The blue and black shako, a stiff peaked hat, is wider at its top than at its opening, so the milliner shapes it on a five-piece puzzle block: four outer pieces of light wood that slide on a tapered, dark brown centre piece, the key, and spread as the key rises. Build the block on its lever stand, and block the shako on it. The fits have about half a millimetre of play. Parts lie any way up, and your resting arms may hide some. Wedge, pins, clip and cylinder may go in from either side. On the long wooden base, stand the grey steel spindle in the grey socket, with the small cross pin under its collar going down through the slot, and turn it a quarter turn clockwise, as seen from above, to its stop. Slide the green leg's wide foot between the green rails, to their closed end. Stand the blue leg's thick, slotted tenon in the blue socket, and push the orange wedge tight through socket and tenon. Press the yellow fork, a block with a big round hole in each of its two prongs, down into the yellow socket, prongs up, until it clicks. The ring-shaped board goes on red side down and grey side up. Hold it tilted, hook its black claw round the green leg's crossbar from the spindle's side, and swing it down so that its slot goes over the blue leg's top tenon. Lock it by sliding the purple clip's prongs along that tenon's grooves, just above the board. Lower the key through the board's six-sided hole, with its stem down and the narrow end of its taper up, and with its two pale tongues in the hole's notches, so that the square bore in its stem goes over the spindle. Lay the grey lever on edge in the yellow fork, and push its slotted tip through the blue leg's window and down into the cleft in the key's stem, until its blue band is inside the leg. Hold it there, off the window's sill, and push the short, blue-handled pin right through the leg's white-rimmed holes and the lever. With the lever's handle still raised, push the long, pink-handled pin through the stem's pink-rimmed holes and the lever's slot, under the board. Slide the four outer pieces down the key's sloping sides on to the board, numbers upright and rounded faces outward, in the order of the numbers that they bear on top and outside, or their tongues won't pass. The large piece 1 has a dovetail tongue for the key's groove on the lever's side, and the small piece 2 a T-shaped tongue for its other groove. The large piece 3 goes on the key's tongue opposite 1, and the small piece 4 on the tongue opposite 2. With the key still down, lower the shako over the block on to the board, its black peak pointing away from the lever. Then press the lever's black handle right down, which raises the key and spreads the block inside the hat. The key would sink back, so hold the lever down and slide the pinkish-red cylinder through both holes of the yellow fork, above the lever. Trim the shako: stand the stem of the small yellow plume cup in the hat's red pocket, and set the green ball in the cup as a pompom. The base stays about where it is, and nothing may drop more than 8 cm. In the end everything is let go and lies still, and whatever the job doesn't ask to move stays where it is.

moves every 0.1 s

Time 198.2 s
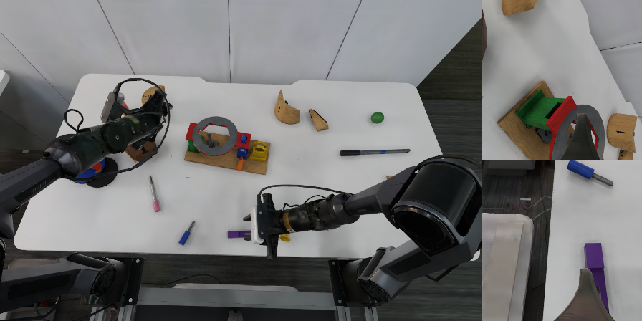C564 R508674278431572498495499600046 L450633347521565573551429548056

R502506495498499502500
R502504494
R502502495
R502502495
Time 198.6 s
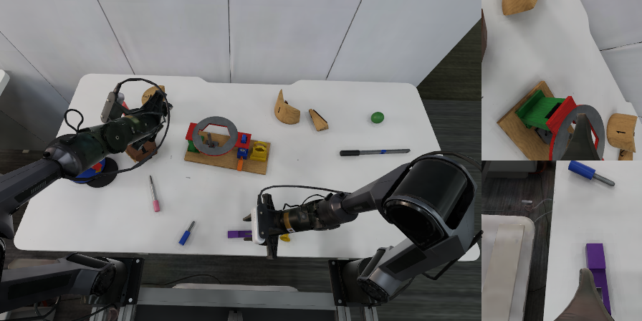C564 R508674278430571497495499600046 L450633347521565573551429548056

R502503495
R502502495
R502502496
R501501497
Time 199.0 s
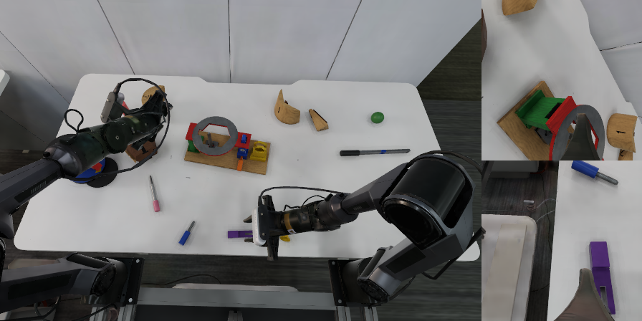C564 R508675277430571496495500600046 L450633347521565573551429548056

hold
hold
hold
R494506499
